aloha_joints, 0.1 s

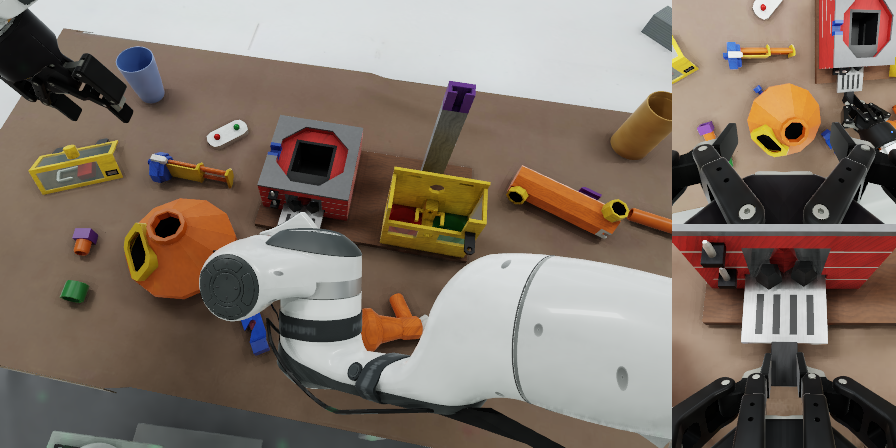R joints 27 29 33 -106 -62 132 99, 441 137 41, 52 0 -85, 0 -100 0, 25. L joints -1 -21 2 -120 -14 105 10, 478 391 299, 12 -23 -97, -6 -97 23, 88. Camera 140 4 763, 45 8 -89, 19 -98 1
[-0.019, -0.362, 0.032, -2.097, -0.243, 1.839, 0.171, 1.00, 0.470, 0.504, 0.577, -1.847, -1.076, 2.302, 1.719, 0.28]

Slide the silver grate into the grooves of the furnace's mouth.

[-0.019, -0.362, 0.032, -2.097, -0.243, 1.839, 0.171, 1.00, 0.472, 0.509, 0.576, -1.839, -1.072, 2.298, 1.715, 0.00]
